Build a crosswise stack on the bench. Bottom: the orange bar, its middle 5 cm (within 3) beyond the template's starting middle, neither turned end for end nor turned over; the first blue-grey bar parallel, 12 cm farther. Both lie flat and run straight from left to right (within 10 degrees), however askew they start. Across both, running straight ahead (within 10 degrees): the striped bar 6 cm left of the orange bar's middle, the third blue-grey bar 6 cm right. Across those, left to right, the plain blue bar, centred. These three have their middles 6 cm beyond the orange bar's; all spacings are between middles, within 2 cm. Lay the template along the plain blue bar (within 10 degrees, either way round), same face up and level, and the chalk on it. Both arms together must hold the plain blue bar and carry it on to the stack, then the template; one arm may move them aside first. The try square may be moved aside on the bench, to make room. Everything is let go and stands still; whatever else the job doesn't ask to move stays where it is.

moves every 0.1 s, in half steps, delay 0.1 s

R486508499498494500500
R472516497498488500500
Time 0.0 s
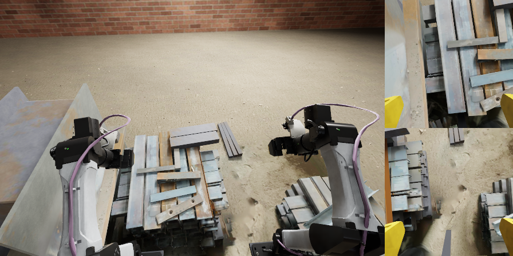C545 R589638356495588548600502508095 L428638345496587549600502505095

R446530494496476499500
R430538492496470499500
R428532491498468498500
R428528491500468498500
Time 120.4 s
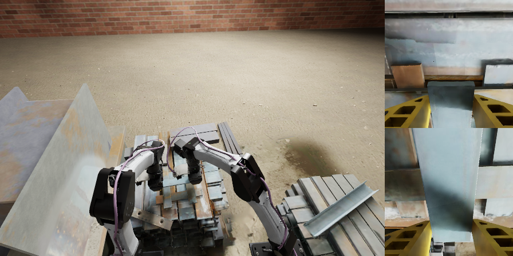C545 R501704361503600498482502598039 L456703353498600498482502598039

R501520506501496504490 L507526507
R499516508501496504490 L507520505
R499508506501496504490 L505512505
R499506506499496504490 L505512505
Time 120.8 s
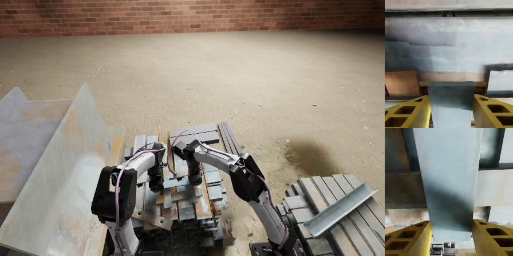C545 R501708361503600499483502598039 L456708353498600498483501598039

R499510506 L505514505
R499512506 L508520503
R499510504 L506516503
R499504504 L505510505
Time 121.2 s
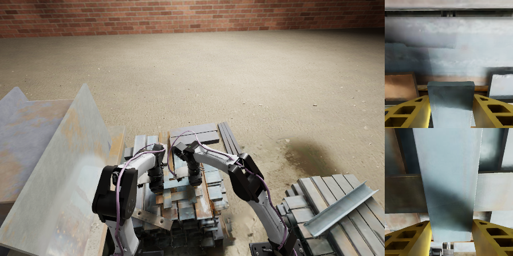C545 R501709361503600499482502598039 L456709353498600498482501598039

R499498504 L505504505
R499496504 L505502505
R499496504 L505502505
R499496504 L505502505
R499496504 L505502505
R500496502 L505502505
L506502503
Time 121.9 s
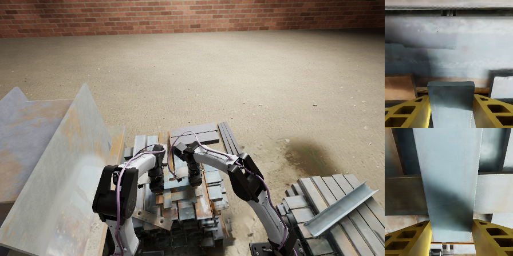C545 R501710362503600499482502598039 L456710353498600498482501598039

L504502503
hold
R498498498
R499498496
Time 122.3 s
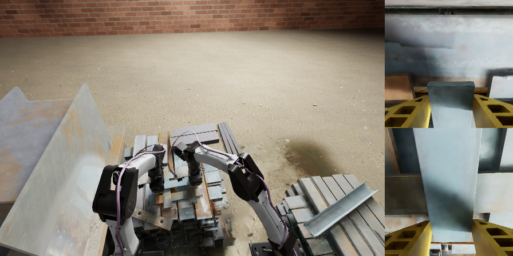C545 R501710362502600499481501598039 L456710353499600499481500598039

R499496496
R497498495499498504521 L502500500500502498521
R499498496500498502521 L502500500500502498521
R499498496500498502519 L502500498500500498519
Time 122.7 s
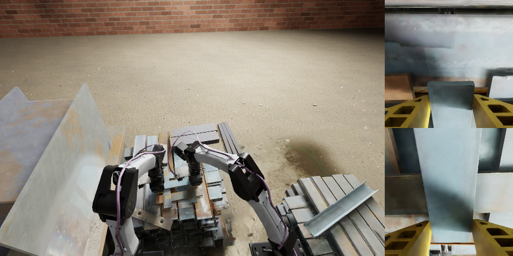C545 R501711362500600497480503598058 L457710354501600500482500598058

R498490502 L497500493
R499490504505502497500 L496500491
R501490504505502497500 L495498493
R501476504505504497500 L495486493
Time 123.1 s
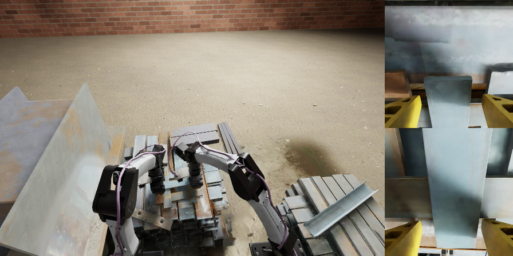C545 R501711361500600496480503598059 L457710354501600501482499598059

R503462507505504497500 L495476493
R503434507 L497452495
R506412503 L498428502
R507420497 L499426508
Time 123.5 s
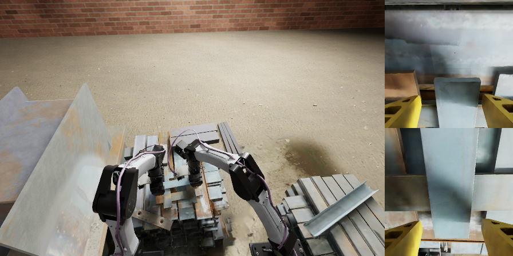C545 R500705363499600498480501598059 L457708352501600497482503598059

R510438492 L497434506
R500470465497510493500 L479456482502510502500
R486490441497518491500 L463470467502516502500
R467496421497522493500 L447476454502524502500
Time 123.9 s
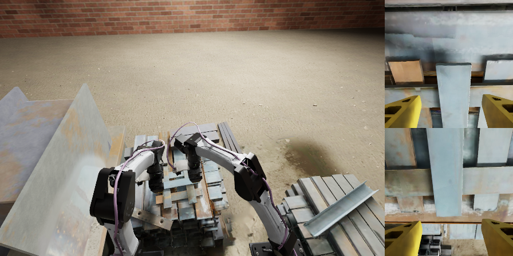C545 R499697361498600499483501599059 L456702352501600498485502599059

R457496409499524494500 L437482444502528502500
R457498413501528496500 L437484444504532501500
R474500439501526496500 L454486459504528501500
R475500445500528498500 L456486464506530501506
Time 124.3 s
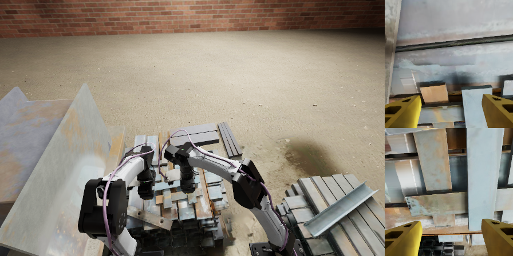C545 R491697346500600498490502599059 L446702342501600497496503600059

R469500444502530498500 L452488463506532501506
R462500430502532498500 L442490451504534501500
R466498441502526498500 L453486467506528501500
R464498439502526498507 L457488468506530501500
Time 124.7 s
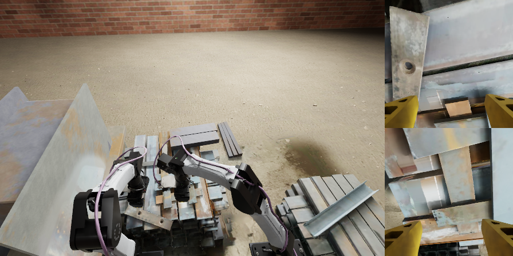C545 R486697337501600498501502600059 L439701335501600497508503600064

R464498441502528498507 L456490462506532503500
R459498434502530498500 L446492450504534503500
R467500447502526498500 L457490466506528503500
R467510443501524496500 L469494478504524503500
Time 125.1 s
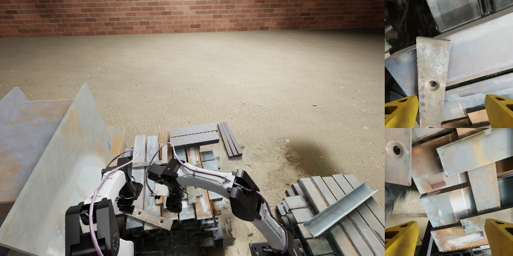C545 R479695327498600499511501599065 L432701328501600498520501598064

R473522448501526494500 L478500484504520503500
R472528450501526494500 L480502486504516503500
R474536453499522494500 L479500490506512503500
R476538461499520492500 L482496499508510503500
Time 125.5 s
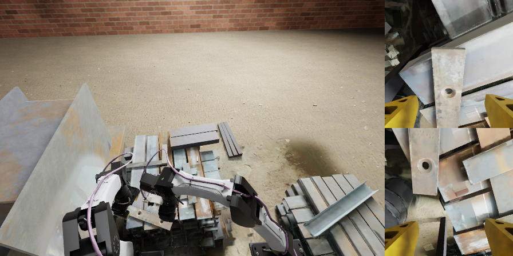C545 R475695318498600499520501598065 L429703325502600496529503596064

R484534477499516494500 L485494503508508503500
R485532483501514494500 L489494506508504503500
R489532484501512494500 L490492508507502505500
R487536481501510494500 L493492507507500505500
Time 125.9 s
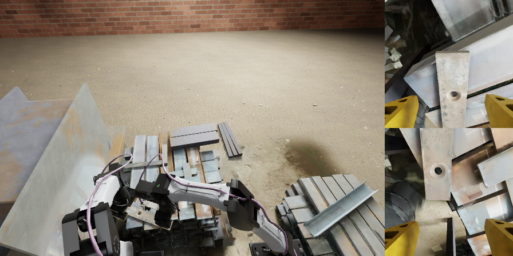C545 R473696316498600499525502597065 L428703324502600496531503595064

R487536481501508494500 L493492507508500503500
R485536483501508494500 L493492507508500503500
R484536485501508494500 L493492507508500503500
R484536487501506496500 L495496505
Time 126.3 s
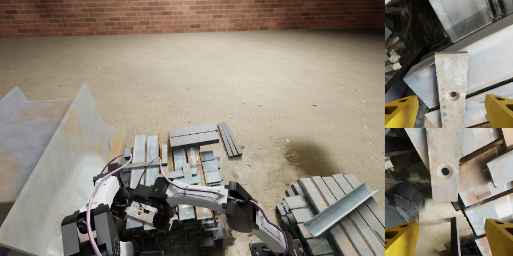C545 R472697313499600499528502596065 L428702325501600499532501595064

R489532492501504494500 L495498503
R493530495501504496500
R494530497
R494530497501502494500
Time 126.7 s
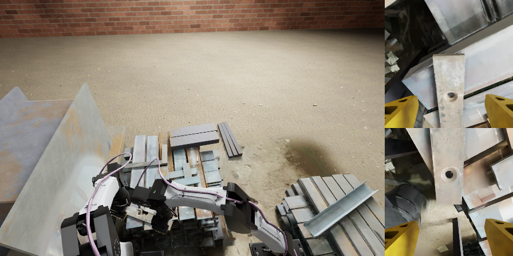C545 R471698312498600499529502596065 L428702325501600500532499595064

R496530497501502494500
R496526497
R498514498
R496502501
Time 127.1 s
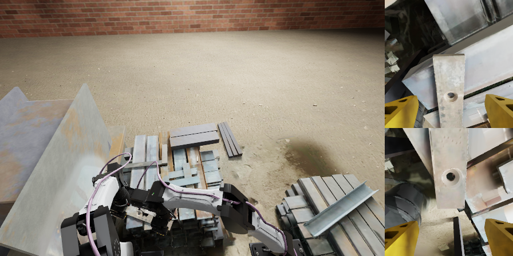C545 R471701311501600498530501595065 L428702325501600500532499595064

R495496503
R497496504
hold
hold
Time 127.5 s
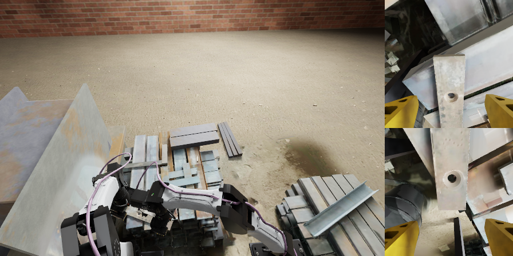C545 R471701311501600498530502595065 L427702325500600500532500595064

hold
R500520502 L498520500
R498536502 L498536500
R500548502 L496546499
R502552500 L496544501498498500500
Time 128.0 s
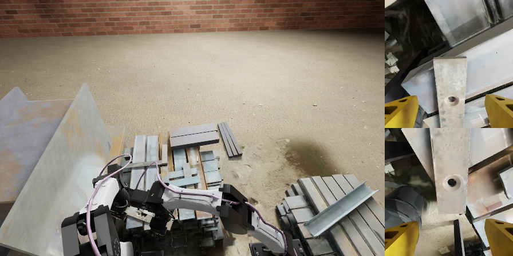C545 R470703311499600499530501595065 L427705325500600500531500595064

R502548500 L495536507
R502540500 L497530508
R504530499 L497522506
R506528499 L497522504
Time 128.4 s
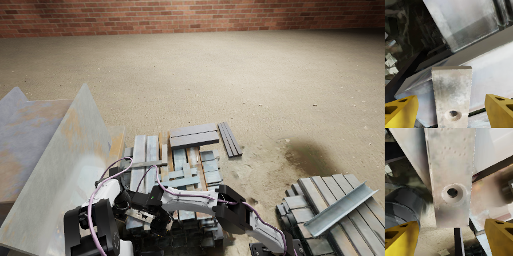C545 R469708312499600499530501595065 L427710325500600500531500595064

R508528499 L500522502
R511532498 L500526498
R511534498 L500526498
R511528498 L500518500
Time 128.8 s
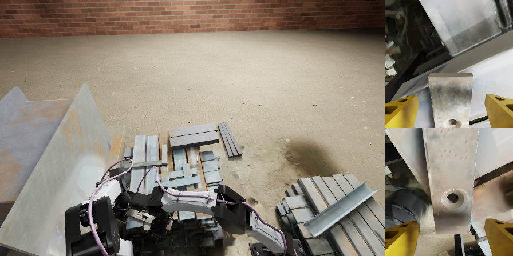C545 R469711312499600499530501595065 L427713325500600500531500595064

R511522498 L500512500
R511518498 L502508500
R511514498 L503508496
R511514498 L503508496
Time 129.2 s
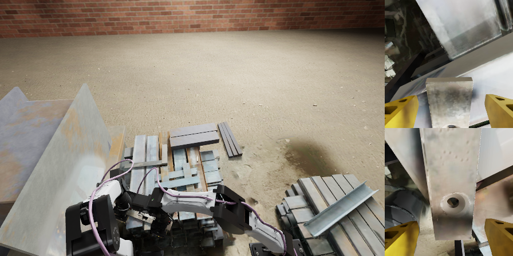C545 R469712312498600499530501595065 L426713326500600501531499595064

R513514498 L503508494
R511512498 L503506496
R508510499 L503504496
R504504501
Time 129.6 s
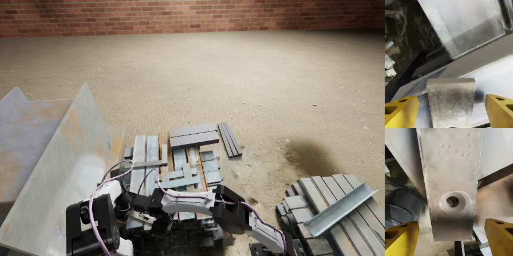C545 R470713311500600499530501595065 L426714325500600500531500595064

R502502500
hold
hold
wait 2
R500498500500498500460 L500500500500500500460
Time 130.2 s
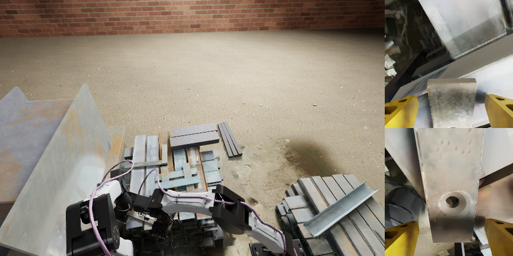C545 R470714311501600499531501595065 L427714325500600500531500595064

R500498500500498500460 L500500500500500500460
R500498500500498500460 L500500500500500500460
R500498500500498500461 L500500500500500500461
R500498500500498500461 L500500500500500500461
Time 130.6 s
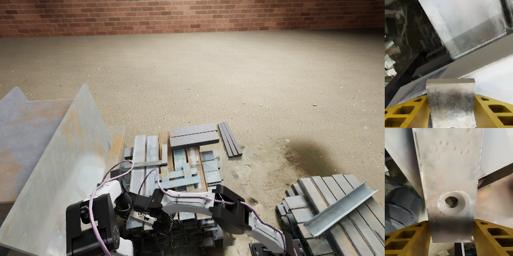C545 R470714311501600499531501595040 L427714325500600500531500595040

R500498500500498500461 L500500500500500500461
R500486500 L500488500
R500474500 L500476500
R500444500 L500444500
R500414500 L500414500
R503390507 L501390504
R508382512502496502490 L507384505500496500490
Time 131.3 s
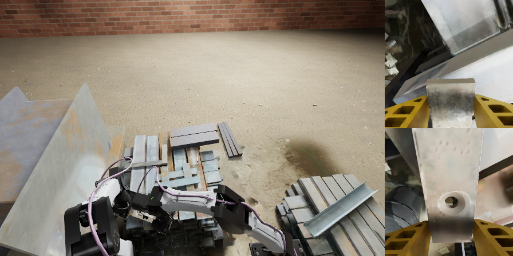C545 R470708312501600499531501595040 L426708326500600500531500595040

R527402529500488500490 L524406512498490498490
R546422547498482500490 L539428521499482496490
R552440548498478498490 L545448520499480496490
R553456554498474500490 L548464527499478494490
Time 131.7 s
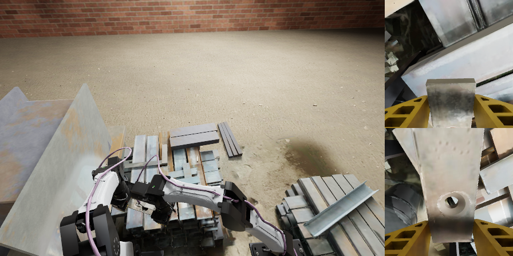C545 R472697317501600499527500596040 L428696329498600500527500596040

R554466562498474502490 L549476533499476494490
R555474569500472502490 L552482538499476496490
R554474573499472504490 L551482542501474496490
R554474575501472504490 L551480544503474496490
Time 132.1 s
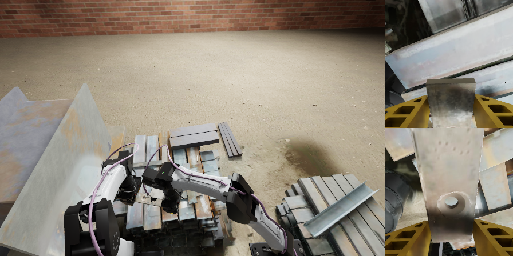C545 R480695327503600498517502599040 L435695335499600499517501599040

R551474576501472504490 L551480544503474496490
R549474576501472504490 L553478544503474496490
R551474578501472506490 L555478546503474496490
R549474576501474506490 L555478544503476496490
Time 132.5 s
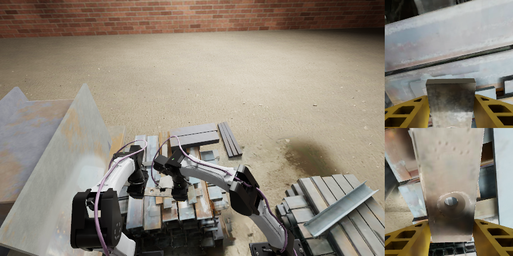C545 R488695341503600498503502600040 L443695342499600498502502600040

R549474576501474504490 L557480545503476496490
R549472576503474505490 L557478545503476496490
R547472576503474505490 L555478544503476496490
R542474571501474504490 L552480540503478496490
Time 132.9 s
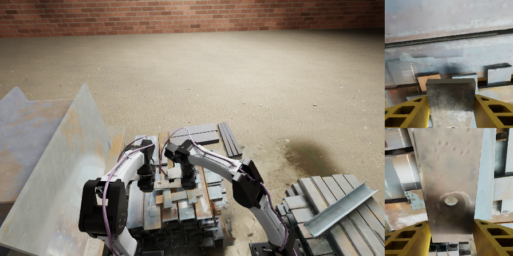C545 R496695352503600498493502600040 L450694348499600498493502600040

R535476565499474504490 L547484535503478496490
R521492540499482506490 L531498520501484496490
R511504518497488506490 L519510509499490496490
R503524505497494506490 L509530504
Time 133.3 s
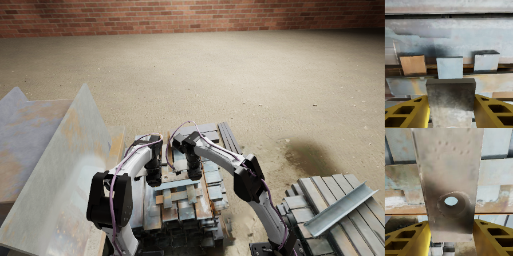C545 R501694362503600500483501599040 L456694354499600499483500599040

R500536502497496506490 L506542503
R498542500499496506490 L508548501
R498526502 L507534505
R497518504 L507526507
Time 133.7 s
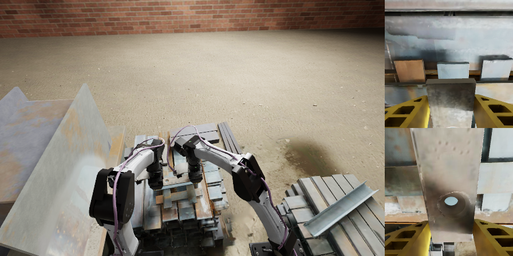C545 R501702361503600498482502598040 L456701353499600498482502598040

R497510506 L506518509
R497510506 L506518509
R499508506 L507518507
R497506506 L507516507
